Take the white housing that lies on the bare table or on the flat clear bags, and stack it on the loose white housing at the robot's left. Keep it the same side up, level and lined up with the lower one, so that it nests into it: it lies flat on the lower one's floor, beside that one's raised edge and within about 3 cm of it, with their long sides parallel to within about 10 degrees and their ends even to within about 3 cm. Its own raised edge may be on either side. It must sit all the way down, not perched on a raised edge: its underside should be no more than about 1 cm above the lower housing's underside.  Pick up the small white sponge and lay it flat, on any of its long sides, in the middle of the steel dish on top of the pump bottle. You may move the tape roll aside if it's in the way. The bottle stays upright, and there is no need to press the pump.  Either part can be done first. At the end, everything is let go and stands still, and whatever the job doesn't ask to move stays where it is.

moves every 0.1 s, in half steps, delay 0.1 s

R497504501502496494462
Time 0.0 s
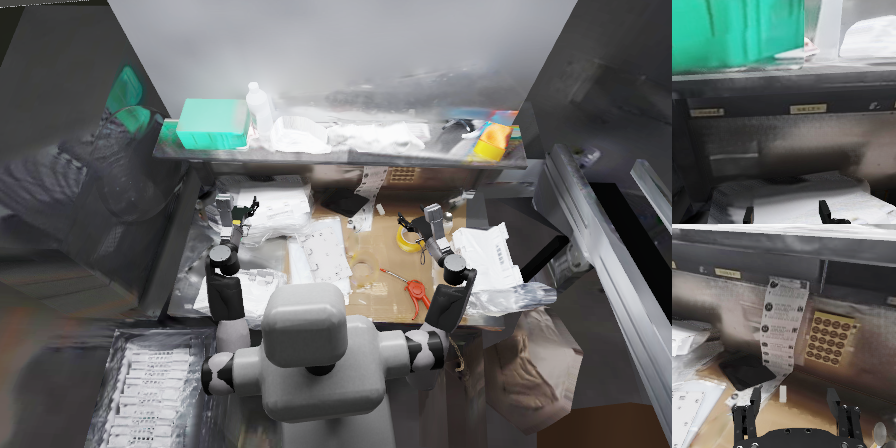C561 R552772414466529589593500536071e554797292 L414770428504527596600503496071e416795296

R497506503503490491462
R494518506504482482475
R493522508506478477493
R493526508508476473500
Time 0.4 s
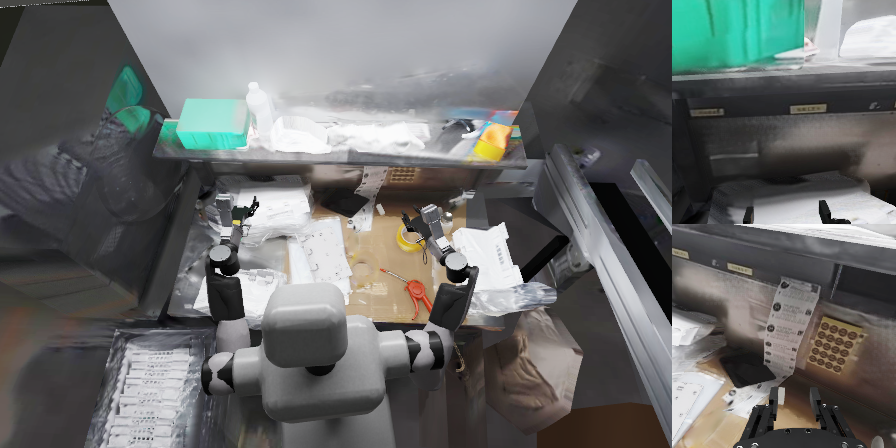C561 R550773415459529587588487546034e559795292 L414770428504527596600503496071e416795296

R493526508508476473500
R494526506506476472500
R493526508508474473500
R493524508508474473500
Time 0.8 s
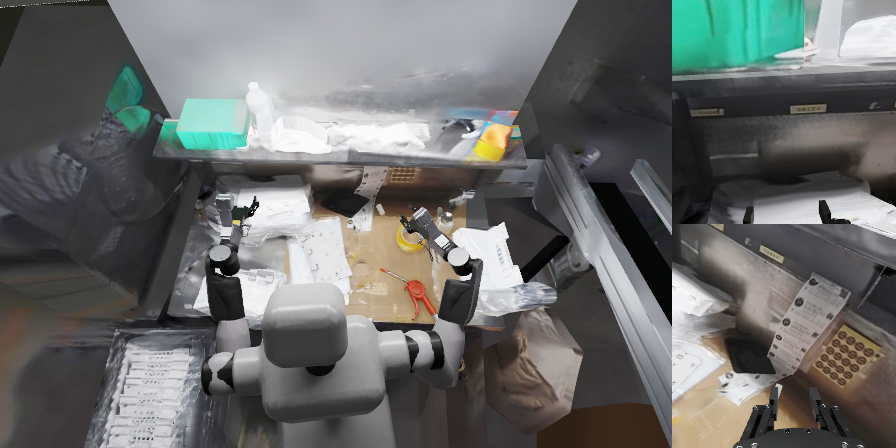C561 R548777417450532580573466559033e568792293 L414770428504527596600503496071e416795296

R495524509508476473500
R494522511508476473500
R494524511508476473500e556464516
R494522511508476471500e560460517
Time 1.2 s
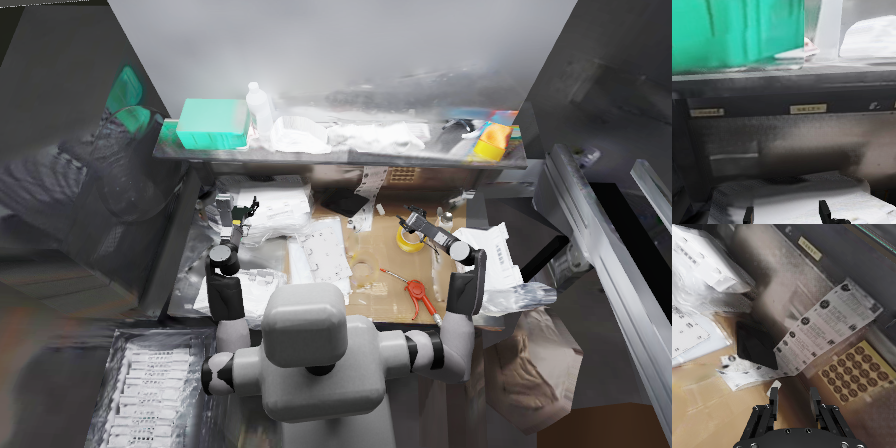C561 R546780418442537573553450568033e576787296 L414770428504527596600503496071e416795296

R495528509506476470500
R495526509508474471500
R494524511508474473500
R496524511508476473500e541460529
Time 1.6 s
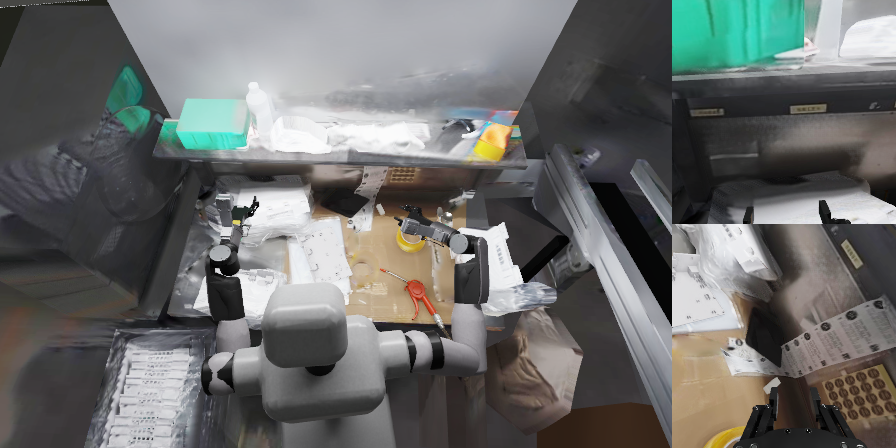C561 R544786420438545564528436572033e585780301 L414770428504527596600503496071e416795296

R495524513508476471500e541456527
R498526512508476471500
R498524512508476471500
R496524511508476471500
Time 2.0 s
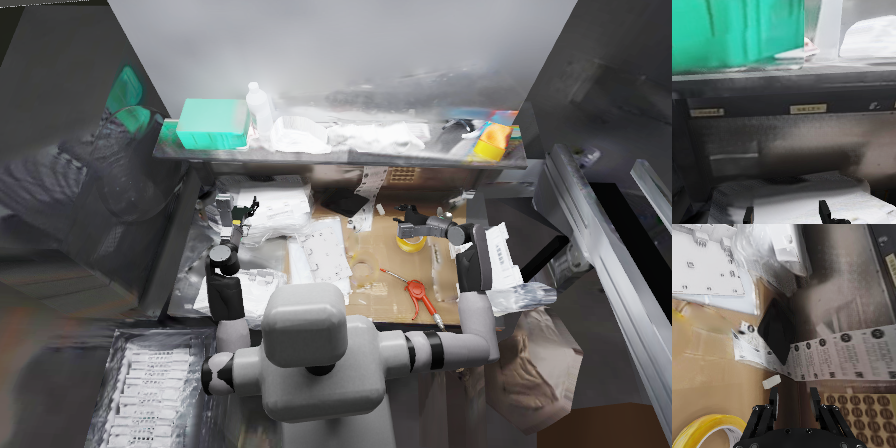C561 R542791422437554556501429570033e591773307 L414770428504527596600503496071e416795296

R495522513509476474500e520466535
R495524513508476473500e518464534
R502526513508478471500
R497524514510476472500
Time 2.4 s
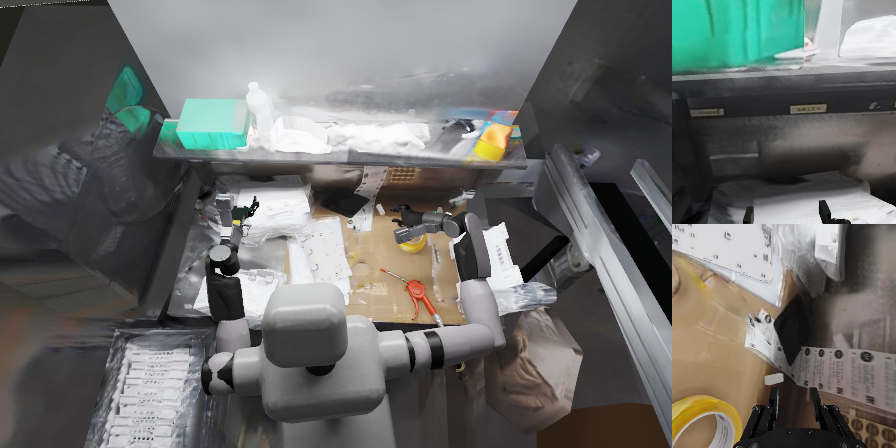C561 R541796424440563549474427563033e593769314 L414770428504527596600503496071e416795296

R495524513508476471500
R495522515508476473500
R492520516509476474500e497480537
R494522517509476474500e498478535
